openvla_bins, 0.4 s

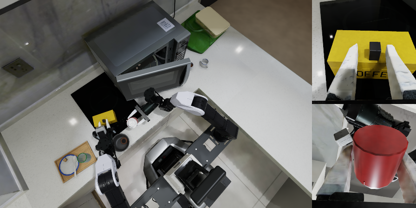R -127 100 828, -74 67 -6, 67 74 -1, 56. L -304 108 871, -34 -80 50, 94 -32 12, 35. Camera 926, 0 -34 -94

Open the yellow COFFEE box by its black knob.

128 128 128 128 128 128 41 128 127 129 129 127 127 70
